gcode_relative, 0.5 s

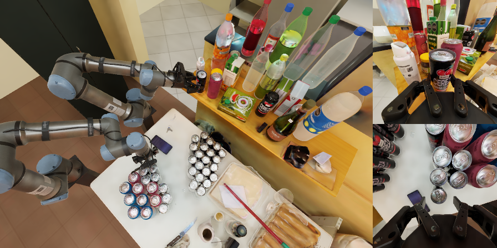R 367 75 156, 0 0 -100, -36 -93 0, 77. L 365 532 426, 55 75 -37, 81 -59 0, 53. Camera 710 6 1180, -28 34 -90, 75 66 1

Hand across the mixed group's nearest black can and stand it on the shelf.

T1 G91 G1 X0.0 Y0.0 Z0.0 A0.0 B0.0 C0.0 S76.6
T2 G91 G1 X0.2 Y-0.3 Z-0.6 A0.0 B0.0 C0.0 S12.9
